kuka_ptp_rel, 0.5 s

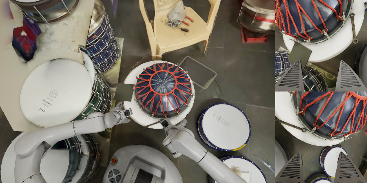R joints 18 -31 -85 -101 101 -78 -53, 520 -77 151, 39 -6 -92, 81 -45 37, 119. L joints 7 69 61 -125 -63 72 12, 489 267 127, 38 -1 -92, -73 -62 -30, 119. Base. Camera 344 23 1204, 27 20 -94, 39 -92 -8

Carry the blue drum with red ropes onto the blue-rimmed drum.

SET_base({forward 23.2, left 8.9, turn_left -0.94})
